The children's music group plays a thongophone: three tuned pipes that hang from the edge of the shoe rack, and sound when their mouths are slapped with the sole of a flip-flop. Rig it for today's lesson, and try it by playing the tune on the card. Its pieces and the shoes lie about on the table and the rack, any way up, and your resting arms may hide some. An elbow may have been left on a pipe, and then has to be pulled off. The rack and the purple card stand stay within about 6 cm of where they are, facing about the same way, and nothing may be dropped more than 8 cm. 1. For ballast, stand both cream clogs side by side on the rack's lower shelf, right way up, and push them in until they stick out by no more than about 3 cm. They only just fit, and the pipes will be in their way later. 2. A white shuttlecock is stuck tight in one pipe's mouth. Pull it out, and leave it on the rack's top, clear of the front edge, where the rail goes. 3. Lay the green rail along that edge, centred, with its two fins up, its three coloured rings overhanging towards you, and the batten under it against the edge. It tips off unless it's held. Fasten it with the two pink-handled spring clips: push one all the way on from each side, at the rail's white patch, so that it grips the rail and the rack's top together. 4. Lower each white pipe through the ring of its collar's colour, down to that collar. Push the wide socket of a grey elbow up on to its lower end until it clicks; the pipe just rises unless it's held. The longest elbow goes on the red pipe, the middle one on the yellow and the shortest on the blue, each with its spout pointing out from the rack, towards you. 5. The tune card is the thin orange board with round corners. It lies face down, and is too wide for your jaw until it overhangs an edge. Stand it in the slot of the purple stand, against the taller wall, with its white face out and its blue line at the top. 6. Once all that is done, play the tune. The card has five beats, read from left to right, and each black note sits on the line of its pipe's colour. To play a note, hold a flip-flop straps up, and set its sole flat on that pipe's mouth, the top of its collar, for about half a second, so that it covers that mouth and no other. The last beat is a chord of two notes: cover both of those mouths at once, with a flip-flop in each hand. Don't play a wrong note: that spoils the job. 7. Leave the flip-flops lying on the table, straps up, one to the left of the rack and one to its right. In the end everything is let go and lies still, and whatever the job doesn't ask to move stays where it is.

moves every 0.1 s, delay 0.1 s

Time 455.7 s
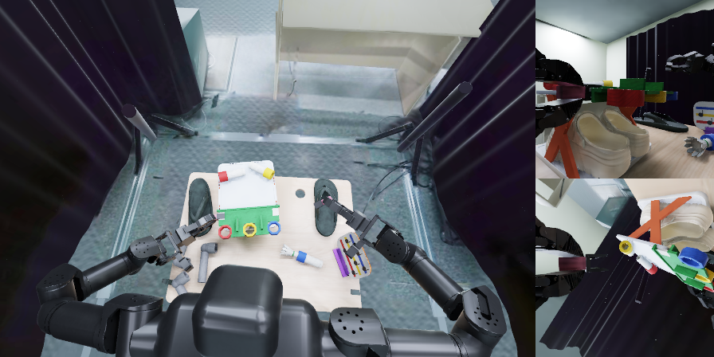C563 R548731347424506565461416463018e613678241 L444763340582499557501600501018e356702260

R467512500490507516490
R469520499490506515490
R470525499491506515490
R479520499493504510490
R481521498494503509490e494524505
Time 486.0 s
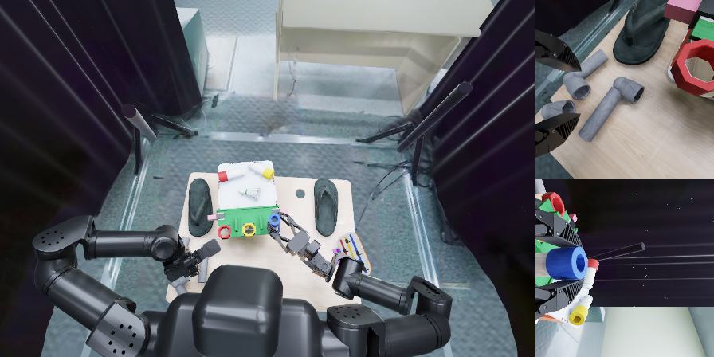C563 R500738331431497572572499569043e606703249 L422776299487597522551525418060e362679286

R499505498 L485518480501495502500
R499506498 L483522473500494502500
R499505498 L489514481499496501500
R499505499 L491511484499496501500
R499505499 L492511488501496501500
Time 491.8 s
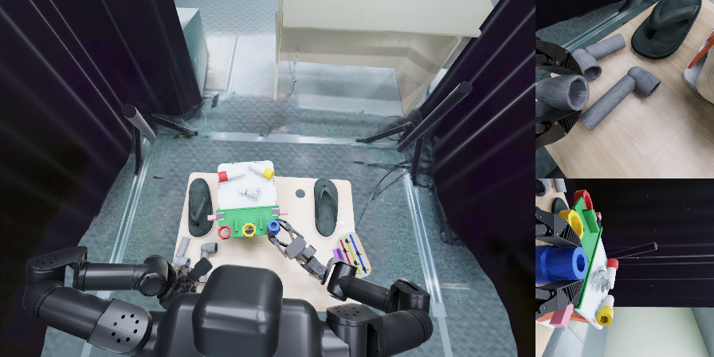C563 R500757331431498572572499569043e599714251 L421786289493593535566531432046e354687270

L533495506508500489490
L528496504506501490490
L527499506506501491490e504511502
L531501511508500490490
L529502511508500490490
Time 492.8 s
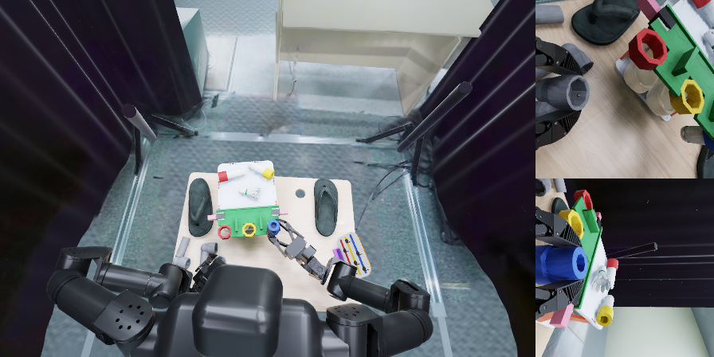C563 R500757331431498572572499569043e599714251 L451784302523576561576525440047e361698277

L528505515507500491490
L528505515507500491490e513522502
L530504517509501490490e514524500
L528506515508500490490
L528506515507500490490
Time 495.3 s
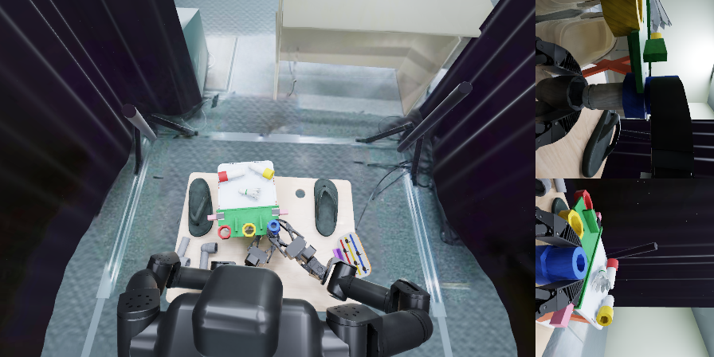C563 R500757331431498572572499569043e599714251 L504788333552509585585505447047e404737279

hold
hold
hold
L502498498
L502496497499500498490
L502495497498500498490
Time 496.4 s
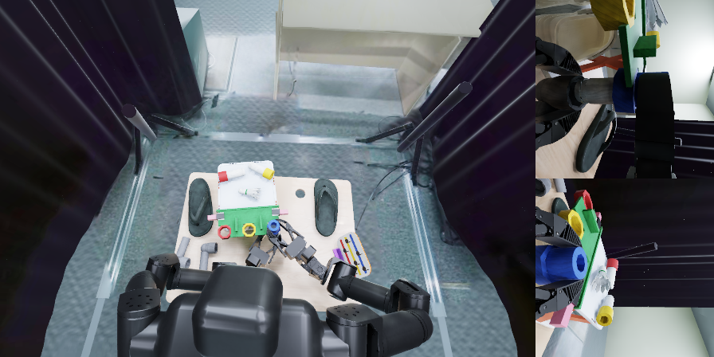C563 R500757331431498572572499569043e599714251 L505785332552509585585502447047e403737278

L500492500
L500492499
L500492499
L501491499
L501492499
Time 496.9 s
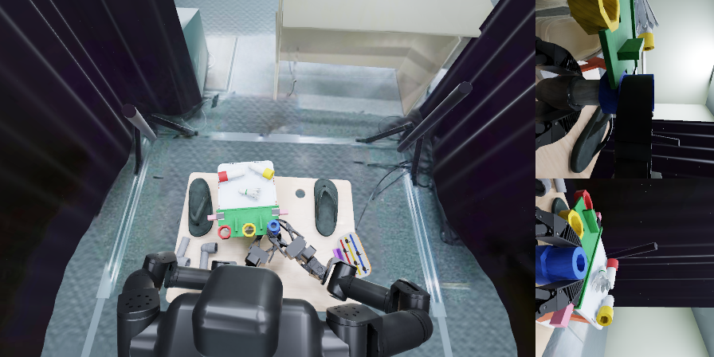C563 R500757331431498572572499569043e599714251 L505782332552509585585502448047e401736279

L501491499
L501489500
L501489499
L501493499
L501497500
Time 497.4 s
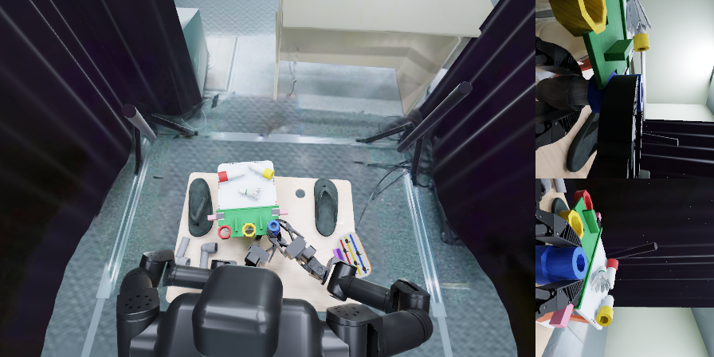C563 R500757331431498572572499569043e599714251 L505778332552510585585502448047e399735280

L502498500
L501500500
Le499502495
Le499502496
hold
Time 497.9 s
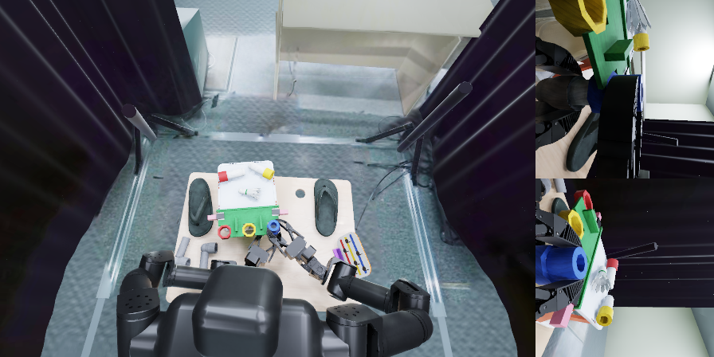C563 R500757331431498572572499569043e599714251 L505779332552510585585502448047e399735280

hold
hold
L501499500500500500514
L501499500500500500512
L501499500500500500511
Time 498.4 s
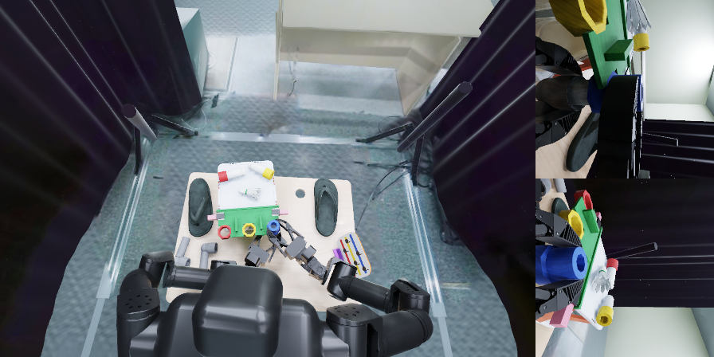C563 R500757331431498572572499569043e599714251 L505779332552510585585502448050e399735279

L501499499500501500505
hold
hold
hold
hold
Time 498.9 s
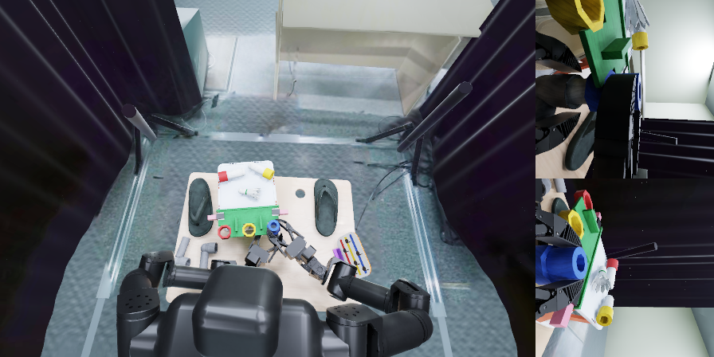C563 R500757331431498572572499569043e599714251 L505778332553509585585502447057e398735279

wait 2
L492499489
L485498477
L479500471499501502511
L477501471497503503511
L482500481498502503509
R500500500501504500490 L479501486497504506500e472487493
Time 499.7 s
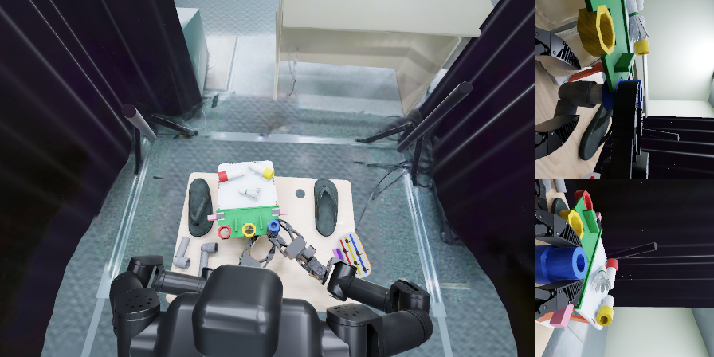C563 R500757331431498572572499569043e599715251 L497778321554512583584503445065e389731276

R501500501501509500490 L473502486495507509500e462477493
R501500501500509500490 L470502489495506509500
R501500501500510501490 L473500489496507508500
R502500501500513501490 L470502487495508510500
R501500501499512501490 L472503489495506509500
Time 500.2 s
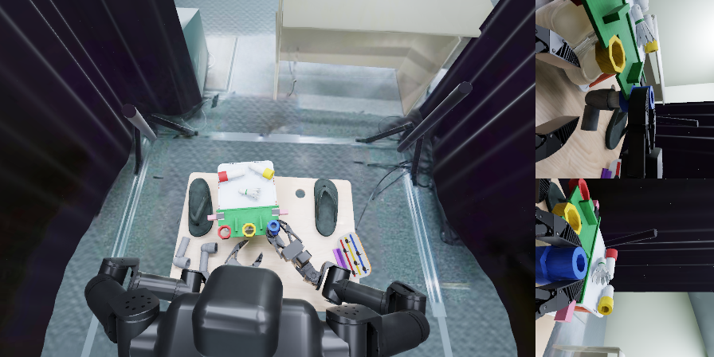C563 R501757331443497582582498557043e597717249 L484779314561527575575511435067e374721274

R501500501499513501490 L473500489495506508500
R502500501500514500490 L470502487495507510500
R502500500500512500490 L472502490496506509500
R502500501500512501490 L473501489496506509500e478472481
R502500501500513501490 L472502488495507510500e479471478
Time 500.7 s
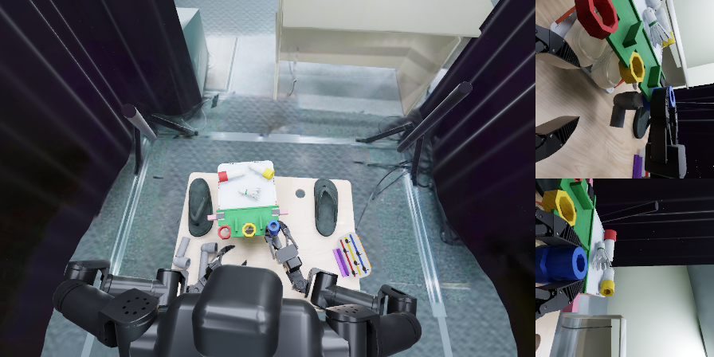C563 R501757332463497593593499537043e593723248 L469781307563544563564516425067e360705268

R501500501500512501490e486515492 L473501490496506509500
R501500500500507501490e492509493 L485498496498503504500
R501500500499506501490 L488499497499502503500
R501500500500506500490 L488501494498503504500
R501500500500506500490 L487501495498503505500
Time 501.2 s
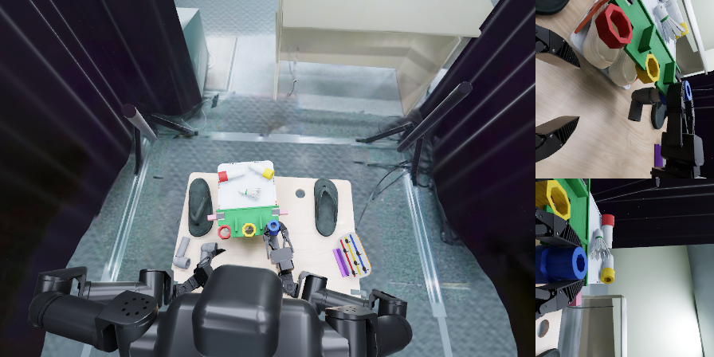C563 R502757332479497598598500521043e588728246 L459782303563555555555518419067e354695261

R501500501500505500490 L490500497499503504500
R501500501500504501490 L492500498499502503500
R501500500500503501490 L493500498
R501500500500503500490 L494500498499501501500
R501500500500503500490 L494500497499502502500
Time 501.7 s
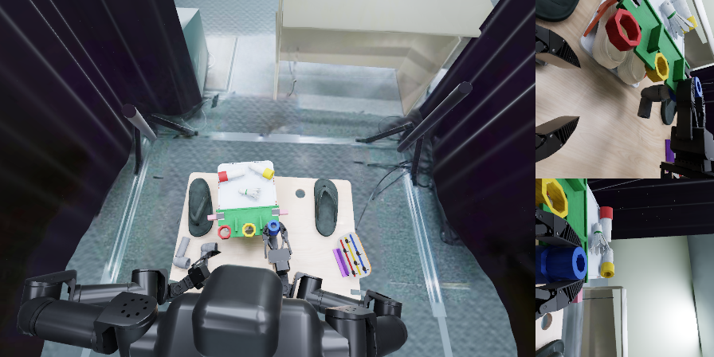C563 R502757332486497599599500514043e585731245 L455782301561560551551519416067e352690257

R501500500500503501490 L494500498
L495500499500501502500
L497500499
hold
hold
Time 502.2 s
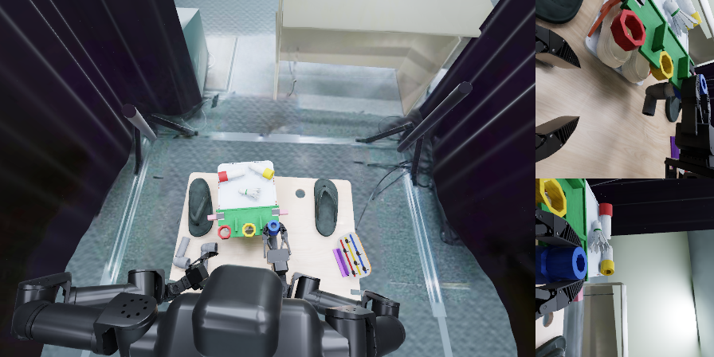C563 R502757332489497599599501511043e584732245 L452783300561562549549519415067e351688255

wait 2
R501500501500501500514 L490501502498503504500
R500500501500501500510 L480503502495507508500
R500500500500500500508 L472502506495508512500
R501498501 L470502507494509514500
R501486500 L473501507494510514500
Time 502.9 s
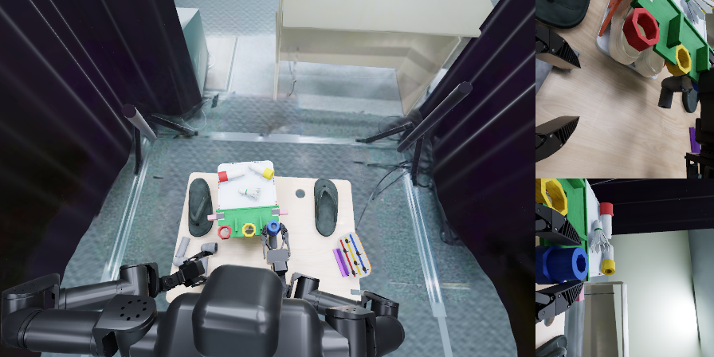C563 R502758332489497599599501511051e584732245 L444785299556574537537518409067e349683252

R501473498 L476500508494511514500
R501465506500497500516 L480501507494511514500
R502464515500493500516 L483501507495510514500
R504466526501488499513 L487501505495510513500
R505471531501486499505 L489501505495510512500
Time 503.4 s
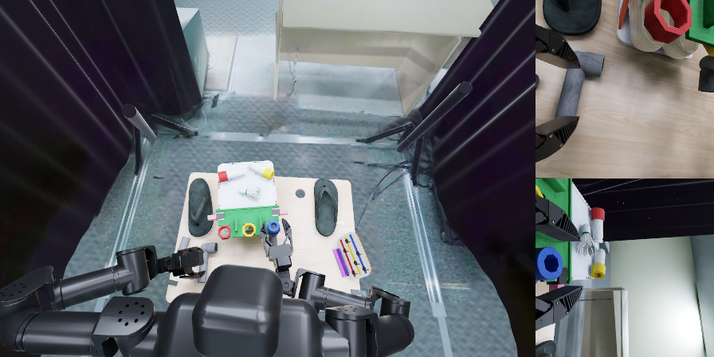C563 R502747335481500598598501519065e590726247 L431787300540590516515511402067e349681253

R506476527502489499500e517479506 L493500505497507508500
R505477527502488500500e514480505 L492501504496507509500
R505480530500485500500 L488503502494509512500
R508482527501490499500 L493501505497507508500
R507488529502490498500 L492501504496507508500
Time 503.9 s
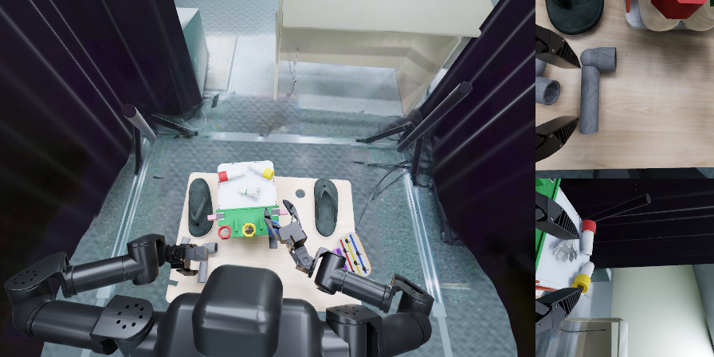C563 R503738348457502590590500543068e599715251 L426788301523597503498503400067e352685262

R504496533500484499500 L486504502494509513500
R509494527501491499500 L492503503497506509500
R509501525502492499500 L493503502496506507500
R502511527500486499500 L487504501494508510500
R508510529501490498500 L490503503496506509500
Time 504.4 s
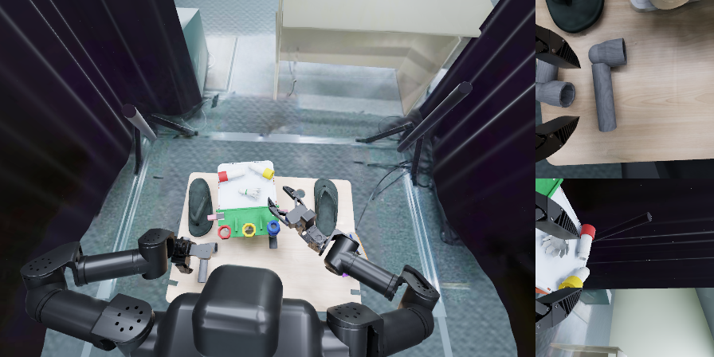C563 R504740359437503578578500563068e599711257 L420789301506599492485493401067e355688270

R507510527501491499500 L491503502496506508500e508509512
R505517526500489499500 L490503502495507509500e509508513
R507518528501490499500e481515517 L491505500495506509500
R506509520501495500500e486512510 L494503501498504506500
R506507516501497500500 L495502501498503505500
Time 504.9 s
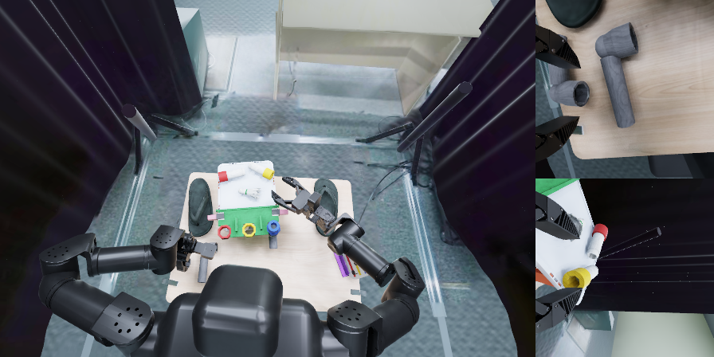C563 R505749371423505564564500577068e593716265 L415790302490598484476482405067e359691278

R504509513500494499500 L494502501497504505500
R504508515500495499500 L495502502498504504500
R504504514501497500500 L495502501499503503500
R502503511501497500500 L497502501499502503500
R503502510 L497502500498502503500
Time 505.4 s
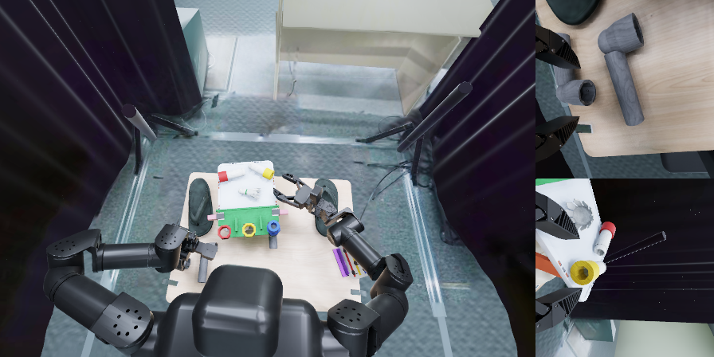C563 R506755376418506557557500582068e587719269 L413790302482597482472477407067e361691281

R503499509501498500500 L498501501499502502500
R502499507 L498501501499501502500
R502499508501498500500 L498501501499501502500
R501499507 L498501501499502502500
R502498507502499500500 L498501501
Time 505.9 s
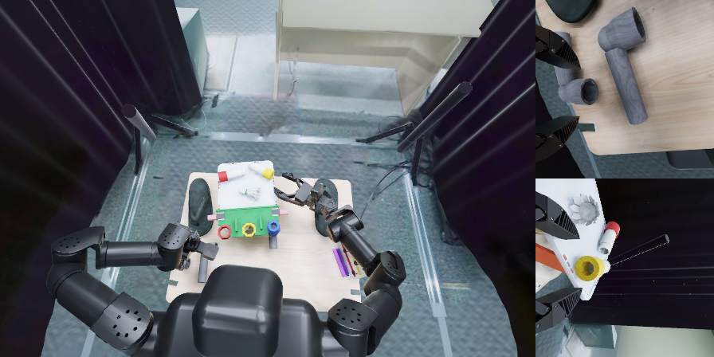C563 R506758378416507554554501584068e583721272 L412791302478595480471474408067e363691283

R502496505
R502495504
R501494503
R500494502
R500494502
R500495502
R501495503
R501495503
R501495502
R500494502
R500494502
R500495502
R501495502
R501495502
R501495502
R501495502
R500495502
R500496502
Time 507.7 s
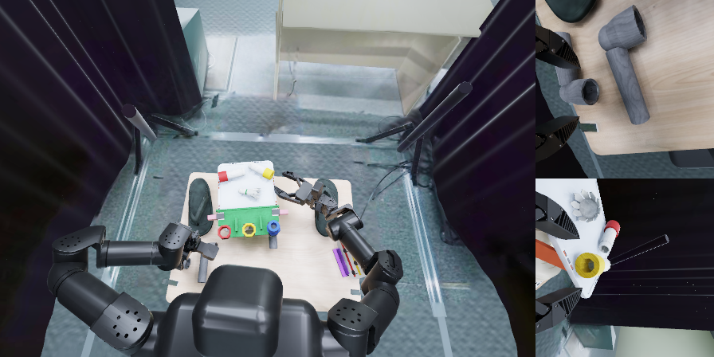C563 R507758379415506553553500585068e582721274 L411791302477595480470474408067e363691284

R500497501
R501497501
R501498501
R500498501
R500498501
R500498501
R500498501
R500498501
R500498501
R500498501
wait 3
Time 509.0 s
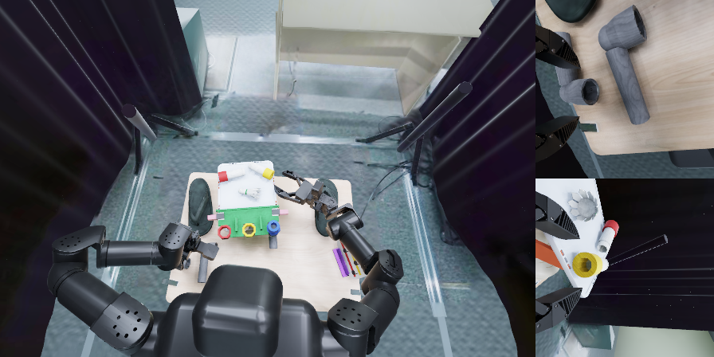C563 R507757380415506553553499585068e581721274 L411791302477595480470474408067e363692284

hold
R491499507 L497511498
R482498513499499500500 L495522496
R480498514 L494523492
R484500511 L495519493
R486503508 L495517494
R485503508 L495516495
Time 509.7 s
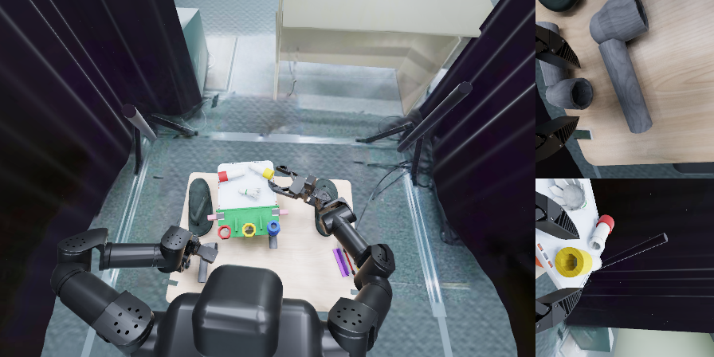C563 R499756385415506552552500585068e576722279 L409800301477595481470474408067e364695283

R491503505 L498509496
R497502501 L499503497
R501503500500500500460 L500501499500499500460
R500503500500499500460 L500500499500499500460
R499502499500499500460 L500500499500499500460
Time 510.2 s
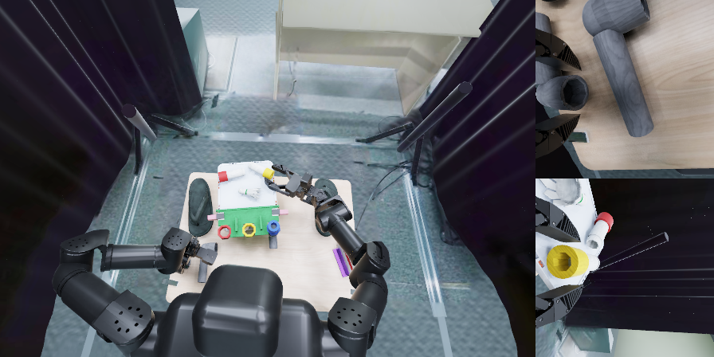C563 R497756387415506552552500585052e573722281 L408803300477595480470474408054e364696283

R499501499500500500460 L500500500500500500460
R499501499500500500460 L500500500500500500460
R499501499499500500460 L500500500500500500460
R500490499 L500489500
R500480499 L500478500
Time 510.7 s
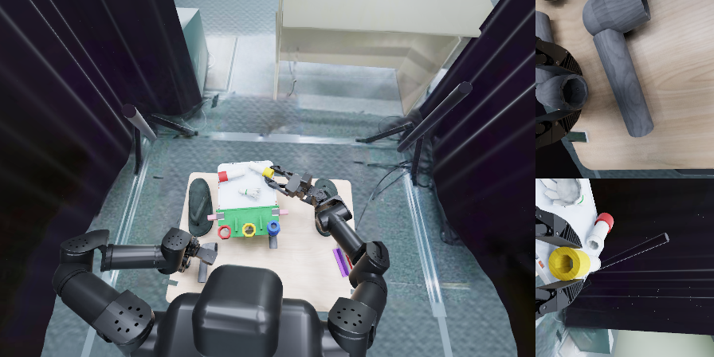C563 R496756387415506552552500585044e574722281 L408802300477595480470473408047e364696283

R499471500 L501472501
R498469500 L501471501
R499480500 L501482501
R499492499e501502498 L500494501
R499501499e498504498
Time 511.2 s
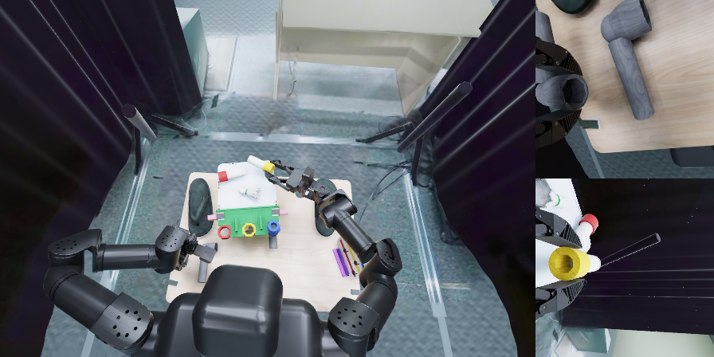C563 R497745387415506552552499585044e580717280 L409792300477595480470474408047e361691281

R498501499
R498501499
R499502499
R499502499
R499502499
R499502499
R499501499
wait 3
R498495494500498497490 L507498501502496497490
R496489489501495493490 L513496502505492494490
R495481485502494489490 L519495502507490490490
